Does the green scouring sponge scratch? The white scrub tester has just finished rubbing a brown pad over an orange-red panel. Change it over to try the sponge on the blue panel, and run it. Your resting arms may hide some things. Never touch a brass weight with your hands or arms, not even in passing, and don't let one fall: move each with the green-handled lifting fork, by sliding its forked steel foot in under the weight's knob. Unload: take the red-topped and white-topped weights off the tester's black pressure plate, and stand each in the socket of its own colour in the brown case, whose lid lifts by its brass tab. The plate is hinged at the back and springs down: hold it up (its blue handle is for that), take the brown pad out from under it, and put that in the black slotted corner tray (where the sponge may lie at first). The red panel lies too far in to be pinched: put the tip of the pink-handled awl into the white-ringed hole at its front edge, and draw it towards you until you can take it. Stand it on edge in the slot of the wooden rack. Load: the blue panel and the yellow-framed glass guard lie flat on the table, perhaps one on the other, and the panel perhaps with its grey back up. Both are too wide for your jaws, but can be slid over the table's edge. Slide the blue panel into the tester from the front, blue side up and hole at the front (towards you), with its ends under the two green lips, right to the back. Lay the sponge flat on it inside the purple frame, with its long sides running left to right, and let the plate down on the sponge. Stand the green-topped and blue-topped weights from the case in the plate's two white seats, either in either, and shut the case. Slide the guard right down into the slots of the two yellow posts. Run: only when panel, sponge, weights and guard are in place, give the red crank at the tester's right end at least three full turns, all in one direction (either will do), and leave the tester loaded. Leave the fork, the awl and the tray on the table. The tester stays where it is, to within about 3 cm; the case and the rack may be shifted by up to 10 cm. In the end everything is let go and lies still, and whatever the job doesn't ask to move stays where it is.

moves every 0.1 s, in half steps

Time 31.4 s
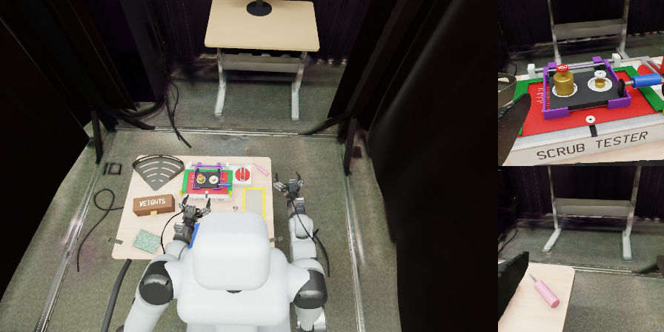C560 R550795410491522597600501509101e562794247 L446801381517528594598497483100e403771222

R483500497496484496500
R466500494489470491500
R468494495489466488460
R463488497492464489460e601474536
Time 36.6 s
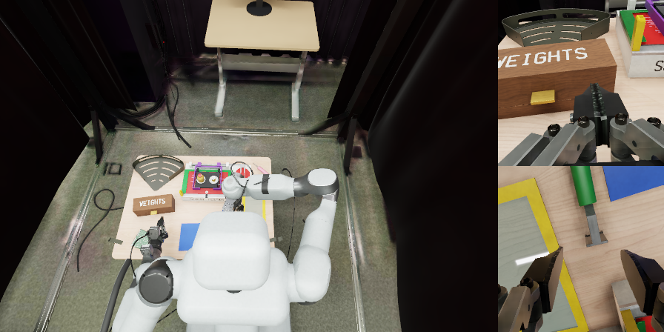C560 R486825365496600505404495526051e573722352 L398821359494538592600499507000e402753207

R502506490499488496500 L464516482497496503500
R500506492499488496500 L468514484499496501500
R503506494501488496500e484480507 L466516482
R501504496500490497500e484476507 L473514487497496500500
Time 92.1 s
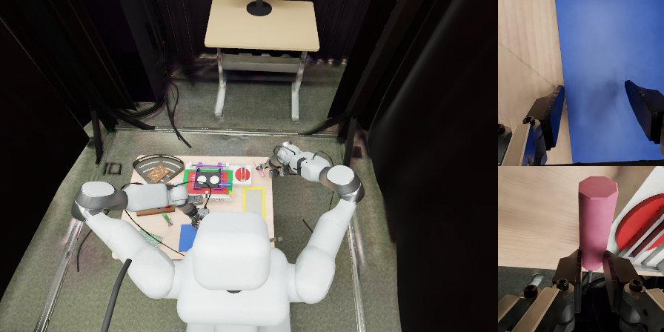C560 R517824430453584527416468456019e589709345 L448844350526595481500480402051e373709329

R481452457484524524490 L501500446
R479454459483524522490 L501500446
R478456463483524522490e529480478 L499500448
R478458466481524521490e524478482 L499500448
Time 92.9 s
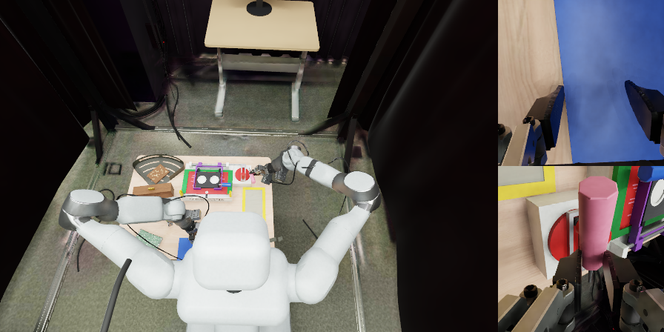C560 R507812415438575523423436499019e600706338 L447841334525595481500481402051e367706319

R485476487486516508490 L493428518508502500500
R482476487483518508490e501484499 L478434521518506499475
R473472487480520511490 L466440525528510498475
R483480491486514505490 L473458512521506496482
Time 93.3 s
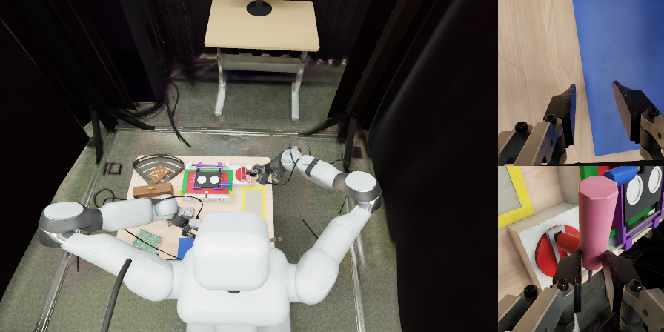C560 R503808411436574521429432518019e600705338 L441829339525597494495495400029e360701305

R479482490483516505490 L477458517520510495495
R470476490479522510490 L466452525526516495500e468514389
R478482491486512505490 L477466519518510496500
R478484491484514504490 L481468518517512492500
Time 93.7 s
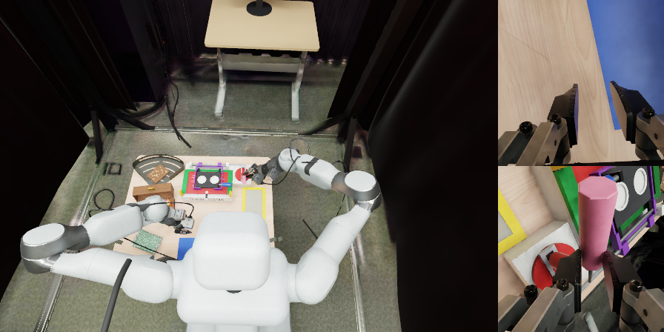C560 R498806408434573519435433536019e599704338 L436822343528596505486509402026e355704286

R468480492477522505490 L471460525523520489500
R456478489474524505490 L468454531527518485500
R456478489474524505490 L473456532527518482500
R455480491474524505490 L474460531529514478500
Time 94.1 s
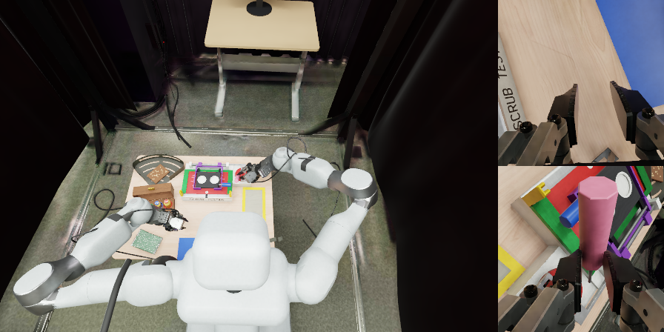C560 R490803406435574517447439559019e596704341 L431814347541590516473529408026e355720261

R455484491475524502490 L470464529530508476500
R451486489475524502490e483514514 L474474519530500479500e536554396
R451488489475526502490e483518514 L477482511530492479500e541540402
R448490489475526502490 L486494503530488482500
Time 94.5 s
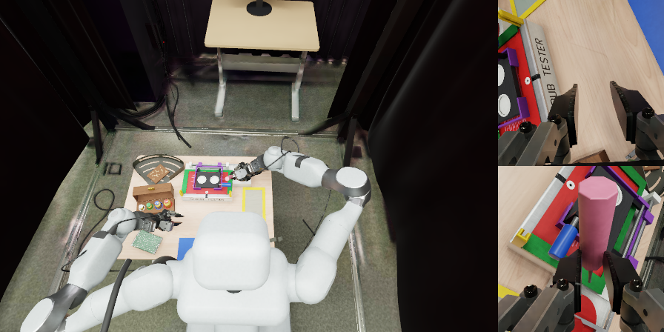C560 R480801404436576515462452579019e593706343 L427808351554576536478553418026e363732240

R446490488475526502490 L487502504529482486500
R446492491476526501490 L499506504529482486500
R448496492476528501490 L506512503530482488500
R445498492477528500490 L507520504530482491500
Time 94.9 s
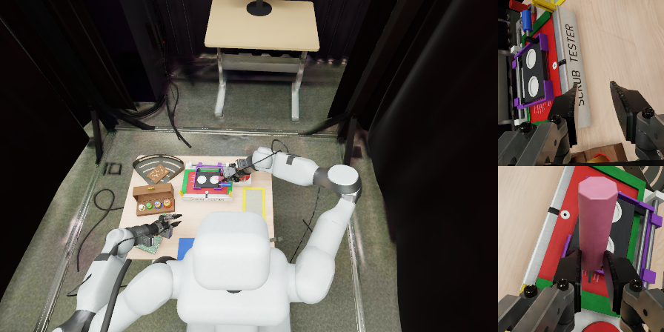C560 R469801401439578513480469593019e586709347 L426809354553561558493572431026e375741224

R448500495477530500490 L511520509530482493500e562532443
R445500495479530501490e471532514 L514524517531482495500e556532460
R448504495482532501490e473536512 L517530517533484496500
R448508492483534503490 L518536522533488496500
